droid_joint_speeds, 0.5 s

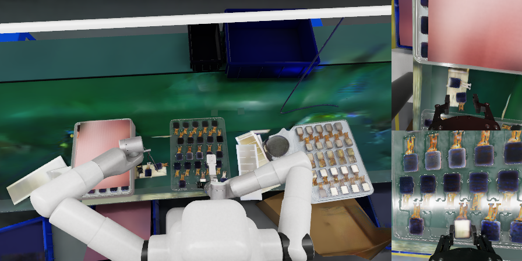R joints 73 22 -114 -120 135 -24 -67, 280 0 22, 35 16 -92, -1 -98 -18, 33. L joints -124 51 142 -109 137 -49 49, 362 294 122, -1 9 -100, 98 19 0, 46. Camera 48 57 1271, 38 -2 -93, -5 -100 0

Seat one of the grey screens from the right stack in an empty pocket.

[0.02, -0.01, 0.00, -0.01, 0.01, 0.01, -0.05, 0.69, 0.00, 0.00, 0.00, 0.00, 0.00, 0.00, 0.00, 0.34]
